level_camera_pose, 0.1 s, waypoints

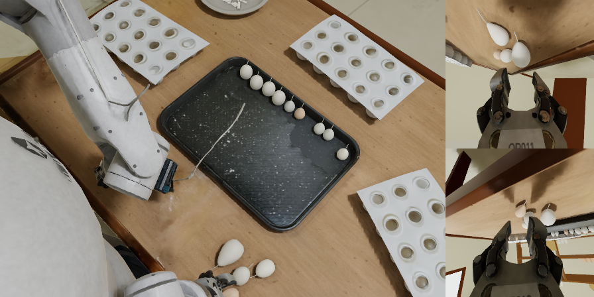R 10 808 122, 36 90 23, -37 -9 92, 31. L -245 797 389, -45 80 39, -34 25 -90, 47. Camera 859, 0 88 47, 100 0 0
R502702280536590523463491592031 L439699347455580539466525410047

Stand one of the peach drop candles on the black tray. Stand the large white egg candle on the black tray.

R503703281536590524462491592031 L439700347455580540465525410046
